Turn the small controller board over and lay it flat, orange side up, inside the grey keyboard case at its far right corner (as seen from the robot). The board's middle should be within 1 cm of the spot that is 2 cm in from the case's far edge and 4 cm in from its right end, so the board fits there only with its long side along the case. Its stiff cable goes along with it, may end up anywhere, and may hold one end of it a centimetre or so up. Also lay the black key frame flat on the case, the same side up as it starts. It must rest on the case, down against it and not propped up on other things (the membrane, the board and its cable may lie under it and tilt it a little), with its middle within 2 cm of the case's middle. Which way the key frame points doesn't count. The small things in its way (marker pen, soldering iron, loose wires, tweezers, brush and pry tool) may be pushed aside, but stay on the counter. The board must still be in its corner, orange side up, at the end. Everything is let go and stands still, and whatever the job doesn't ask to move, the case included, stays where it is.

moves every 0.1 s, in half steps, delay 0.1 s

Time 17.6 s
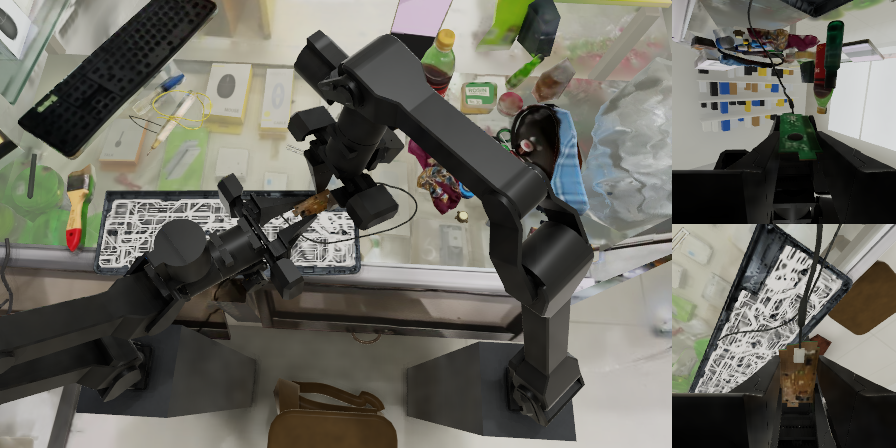C571 R496662315471593477555497416024 L492660312582516555444503583022

hold
hold
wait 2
L500500500500500500517
L500500500500500500517
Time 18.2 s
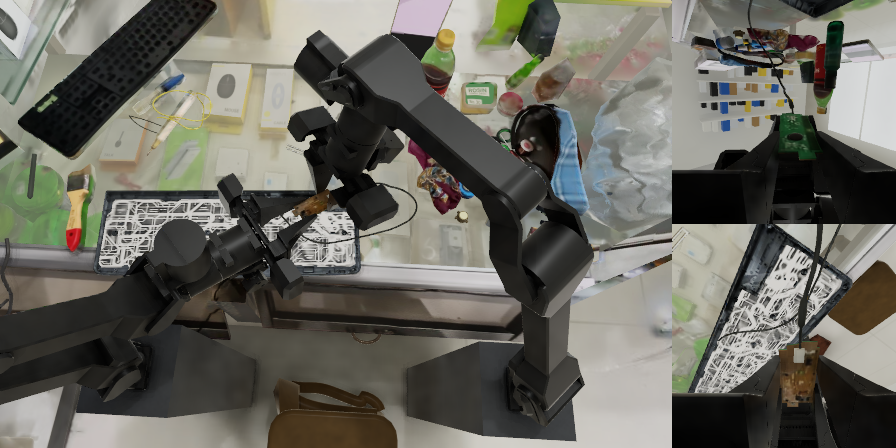C571 R496662315471593477555497417024 L492660312582516555444503583025

L500500500500500500510
hold
hold
hold
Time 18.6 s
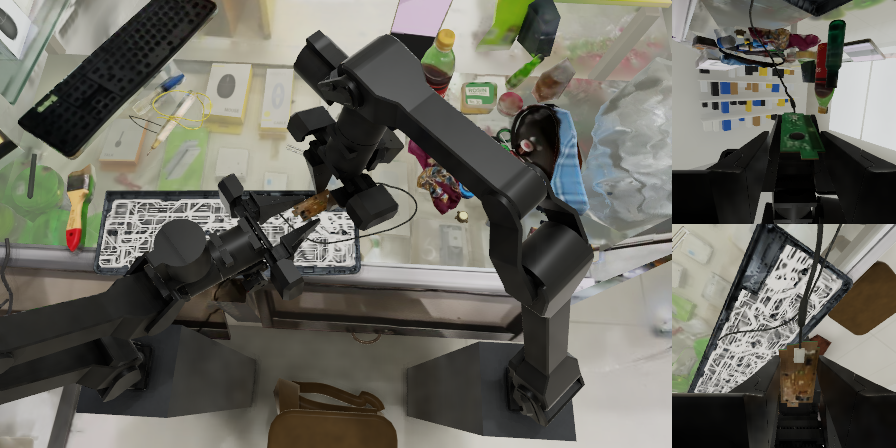C571 R496662315471593477555497417024 L492660312582516554444503583038

hold
hold
R511466493512500504490 L474480484
R522432487525500507490 L448458467
R526416483533498511490 L431454489494488503500
